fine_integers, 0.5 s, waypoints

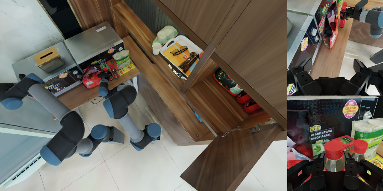R 574 209 193, 94 6 -34, 6 -100 0, 34. L 307 562 428, 45 -43 -79, -70 -72 -1, 85. Camera -135 -132 1312, 37 -1 -93, -3 -100 0
57357,20926,19324,-25446,-750,-17789,3420,30671,56231,42809,25587,-10411,8855,8490

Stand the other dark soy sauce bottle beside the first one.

58046,21019,17560,-25474,-836,-17707,0,30673,56230,42821,25594,-10428,8864,8491
